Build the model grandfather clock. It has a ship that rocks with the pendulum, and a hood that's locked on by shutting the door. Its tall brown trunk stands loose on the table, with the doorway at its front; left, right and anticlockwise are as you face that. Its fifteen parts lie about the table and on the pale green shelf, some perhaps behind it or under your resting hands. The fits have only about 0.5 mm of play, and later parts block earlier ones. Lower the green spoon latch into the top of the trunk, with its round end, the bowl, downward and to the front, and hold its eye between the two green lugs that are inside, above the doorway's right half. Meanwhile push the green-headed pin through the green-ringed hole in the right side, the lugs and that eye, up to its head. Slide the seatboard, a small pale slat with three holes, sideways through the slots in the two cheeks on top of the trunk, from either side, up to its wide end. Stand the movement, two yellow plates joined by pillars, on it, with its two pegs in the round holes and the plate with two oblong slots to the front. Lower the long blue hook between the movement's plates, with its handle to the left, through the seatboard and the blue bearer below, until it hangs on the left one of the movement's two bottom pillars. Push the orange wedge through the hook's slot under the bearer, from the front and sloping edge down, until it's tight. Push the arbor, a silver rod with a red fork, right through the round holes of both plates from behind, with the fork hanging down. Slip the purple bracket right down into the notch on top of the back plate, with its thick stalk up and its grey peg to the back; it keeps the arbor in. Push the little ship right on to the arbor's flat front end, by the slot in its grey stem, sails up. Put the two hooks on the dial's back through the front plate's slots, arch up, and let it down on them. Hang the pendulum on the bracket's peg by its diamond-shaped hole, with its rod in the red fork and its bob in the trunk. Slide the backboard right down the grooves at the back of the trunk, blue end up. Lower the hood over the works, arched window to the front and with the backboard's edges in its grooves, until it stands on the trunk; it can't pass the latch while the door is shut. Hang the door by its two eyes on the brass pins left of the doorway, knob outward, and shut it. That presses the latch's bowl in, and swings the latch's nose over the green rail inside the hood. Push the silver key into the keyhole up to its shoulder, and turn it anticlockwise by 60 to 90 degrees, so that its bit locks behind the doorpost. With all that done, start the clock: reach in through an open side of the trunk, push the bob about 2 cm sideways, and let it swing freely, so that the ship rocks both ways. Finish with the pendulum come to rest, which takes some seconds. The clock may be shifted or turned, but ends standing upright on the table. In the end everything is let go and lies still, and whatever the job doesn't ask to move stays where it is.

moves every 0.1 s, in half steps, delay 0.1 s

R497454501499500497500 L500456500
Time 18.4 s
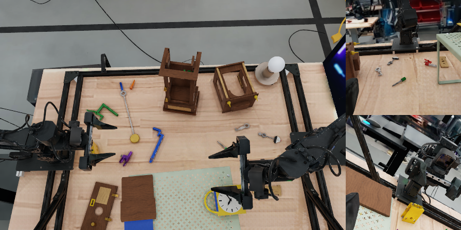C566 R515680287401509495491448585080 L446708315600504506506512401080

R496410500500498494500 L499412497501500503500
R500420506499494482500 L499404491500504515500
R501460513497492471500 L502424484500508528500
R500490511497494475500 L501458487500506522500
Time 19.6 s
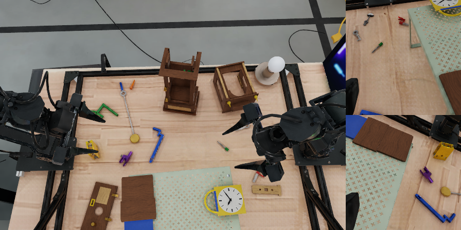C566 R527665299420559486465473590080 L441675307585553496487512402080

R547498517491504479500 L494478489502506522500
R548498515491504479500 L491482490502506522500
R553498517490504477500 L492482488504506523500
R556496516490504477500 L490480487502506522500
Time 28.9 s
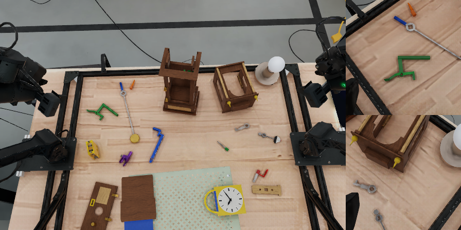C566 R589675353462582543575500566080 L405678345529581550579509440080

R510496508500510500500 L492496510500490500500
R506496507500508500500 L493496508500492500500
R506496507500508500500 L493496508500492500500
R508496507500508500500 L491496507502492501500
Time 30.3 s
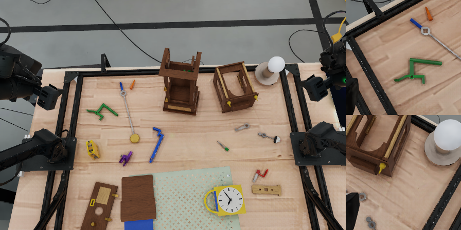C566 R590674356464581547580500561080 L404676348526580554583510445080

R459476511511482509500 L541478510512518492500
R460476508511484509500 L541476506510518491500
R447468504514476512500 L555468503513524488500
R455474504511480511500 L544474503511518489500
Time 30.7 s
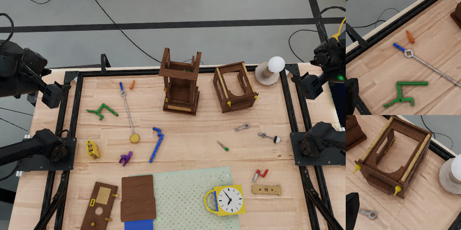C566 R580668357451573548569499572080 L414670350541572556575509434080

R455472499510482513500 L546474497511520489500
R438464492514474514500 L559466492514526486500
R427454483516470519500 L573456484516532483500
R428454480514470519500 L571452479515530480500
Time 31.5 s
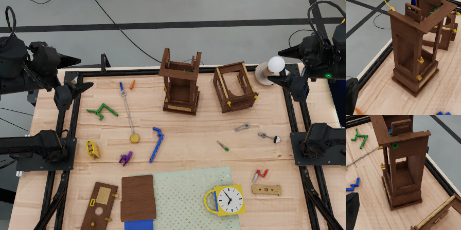C566 R556652350421551535540499592080 L437655344573551545548509413080

L500500500
hold
hold
hold
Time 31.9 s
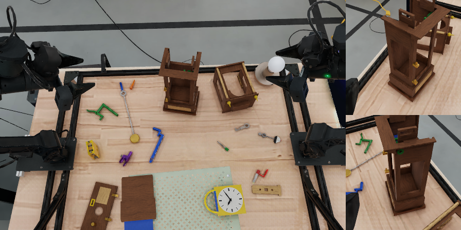C566 R556653351422551535540499592080 L437656344573551546549509413080

hold
R494530493493502491460
R487558488485504483460
R484566487482506480467
R484566487482506480486
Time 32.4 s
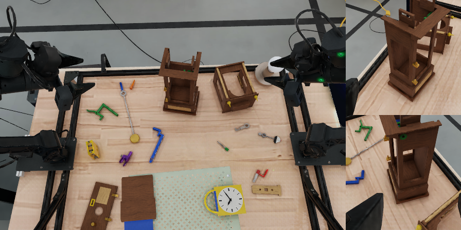C566 R554659349426559533542501591044 L437656344573551546549509413080

R483570482483506478495
R483570482485506479500
R483568482485506479500
R481574484484506476500
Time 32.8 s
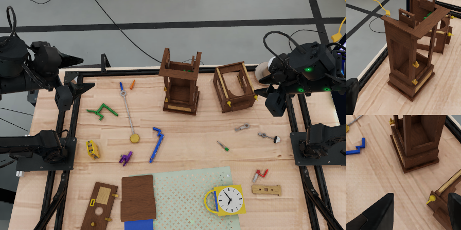C566 R550675346439575527546505589035 L437656344573551546549509413080

R483568482485504479500
R485568483485504479500
R488570482485506479500
R486568481485506479500
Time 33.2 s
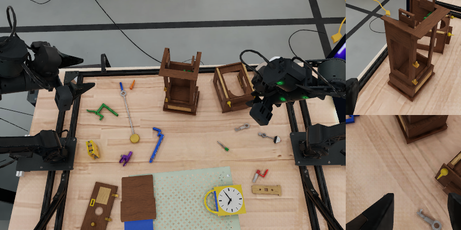C566 R547689342453585521551506586035 L437656344573551546549509413080

R487568480485506479500
R487568480484506476500
R489566480485506479500
R488566482485506479500
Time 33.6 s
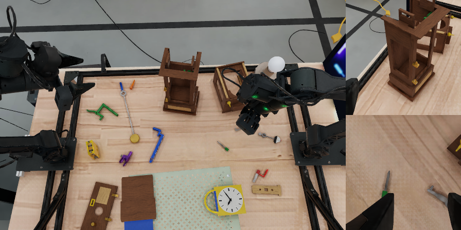C566 R545703338467594514555507583035 L437656344573551546549509413080

R486570481483506478500
R486566481485506479500
R489566480485506479500
R489568480483506478500
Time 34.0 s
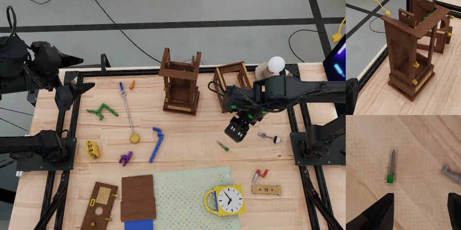C566 R543716335482598505560506580035 L437656344573551546549509413080

R490564481485506479500
R490566481485506479500
R490566481485506479500
R490562481484506481500
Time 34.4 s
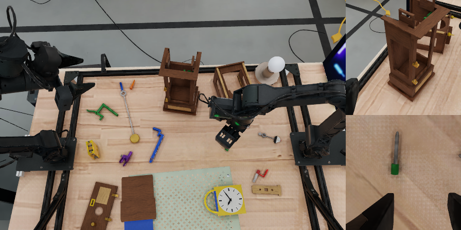C566 R541729331498600495565505576035 L437656344573551546549509413080

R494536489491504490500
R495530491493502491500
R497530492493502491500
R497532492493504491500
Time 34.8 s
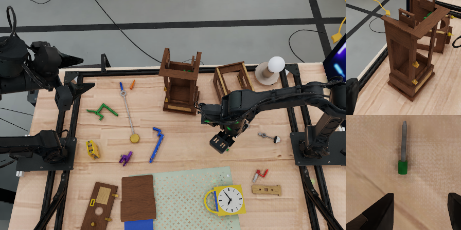C566 R540737329506599489567504574035 L437656344573551546549509413080

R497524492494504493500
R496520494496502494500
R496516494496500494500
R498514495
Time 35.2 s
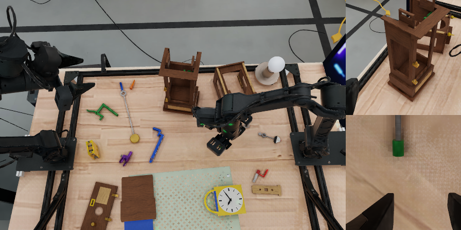C566 R539741328510598486568504573035 L437656344573551546549509413080

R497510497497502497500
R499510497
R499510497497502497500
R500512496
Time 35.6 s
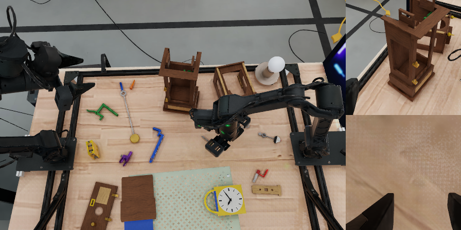C566 R539743327512598484569503572035 L437656344573551546549509413080

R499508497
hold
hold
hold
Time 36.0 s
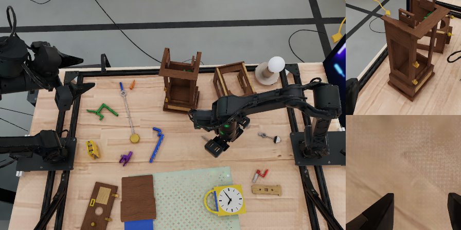C566 R539744327512598483569503572035 L437656344573551546549509413080

hold
R492504503510500508500
R482506508522498520500
R477508510528498526500
R476506512528498526500
R477506510526498526500
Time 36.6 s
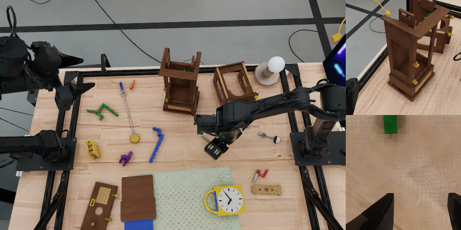C566 R535746328497600499568502574035 L437656344573551546549509413080

R474504511526498528500
R477504510526498528500
R477502510526500528500
R487502506517500516500
